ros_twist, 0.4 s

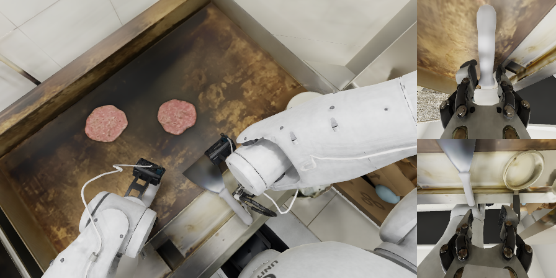R 232 -124 128, -14 0 -99, 0 -100 0, 59. L 377 135 95, 11 7 -99, -90 -43 -13, 38. Camera 277 -14 752, 19 -17 -97, -67 -74 0

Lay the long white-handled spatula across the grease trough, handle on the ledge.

right_twist: {linear: {x: 0.000, y: 0.000, z: 0.000}, angular: {x: 0.00, y: 0.00, z: 0.00}}
right_gripper: {position: 0.060}
left_twist: {linear: {x: -0.040, y: -0.038, z: -0.007}, angular: {x: -0.14, y: -0.12, z: -1.07}}
left_gripper: {position: 0.000}
